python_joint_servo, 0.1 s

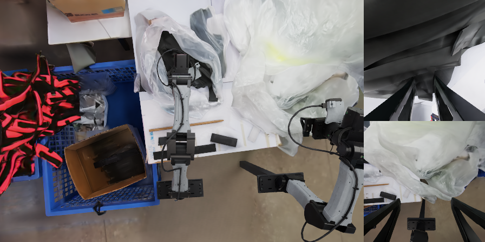R joints -12 78 98 -85 -7 -11, 274 -268 1062, 43 3 -90, 1 -100 -3, 98. L joints -4 131 108 -54 -7 62, 496 214 807, 23 10 -97, -88 -41 -25, 37. Camera 258 215 2019, 4 -1 -100, -6 -100 1
right.servo_j([-0.213, 1.361, 1.702, -1.485, -0.122, -0.187])
right.gripper.move(0.098)
left.servo_j([-0.068, 2.290, 1.881, -0.939, -0.116, 1.076])
left.gripper.move(0.037)

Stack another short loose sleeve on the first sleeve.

left.servo_j([-0.063, 2.160, 1.884, -1.075, -0.089, 1.109])
left.gripper.move(0.032)
